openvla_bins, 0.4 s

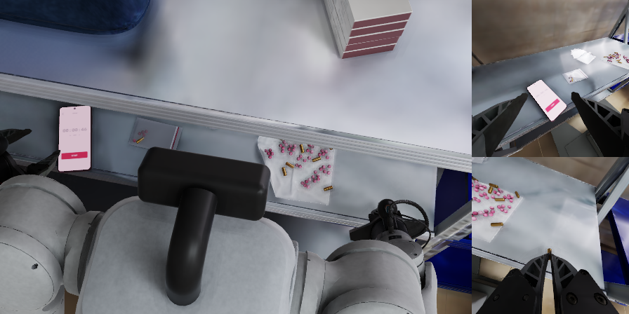R 308 110 1246, 9 -35 93, 98 -14 -14, 6. L -390 -29 1171, 46 -42 78, 82 54 -19, 82. Camera 1232, 0 -34 -94

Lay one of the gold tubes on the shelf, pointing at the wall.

159 133 130 130 144 151 6 128 128 128 128 128 128 255
